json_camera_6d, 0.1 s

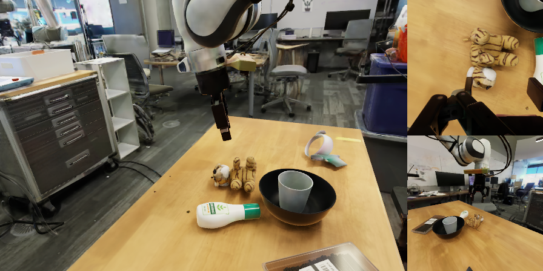R 60 -9 631, 27 88 38, -6 41 -91, 65. Camera 433, -5 -90 -42
{"arm": {"position": [0.060, -0.009, 0.631], "rotation": [0.960, -0.224, -0.170, -0.064, 0.415, -0.908], "gripper": 0.065}}

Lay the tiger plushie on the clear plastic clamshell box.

{"arm": {"position": [0.061, -0.008, 0.638], "rotation": [0.947, -0.264, -0.182, -0.056, 0.424, -0.904], "gripper": 0.065}}
